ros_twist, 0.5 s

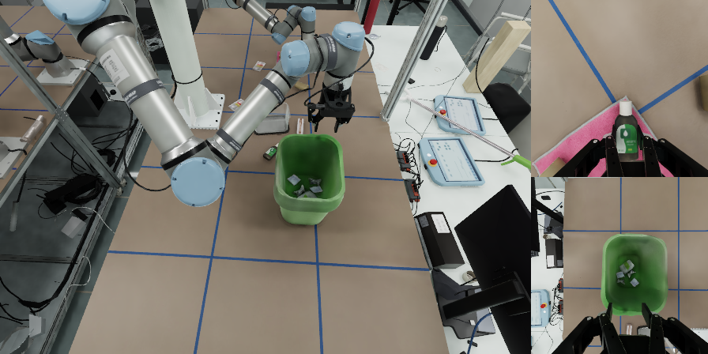R 584 -480 374, 0 -1 -100, -100 1 0, 61. L 593 399 20, 9 -6 -99, -54 -84 0, 40. Camera 425 -1125 1021, -4 57 -82, 100 5 -1

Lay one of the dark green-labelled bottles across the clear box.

right_twist: {linear: {x: 0.000, y: 0.000, z: 0.000}, angular: {x: 0.00, y: 0.00, z: 0.00}}
right_gripper: {position: 0.060}
left_twist: {linear: {x: -0.001, y: -0.001, z: 0.050}, angular: {x: 0.00, y: 0.00, z: 0.00}}
left_gripper: {position: 0.028}
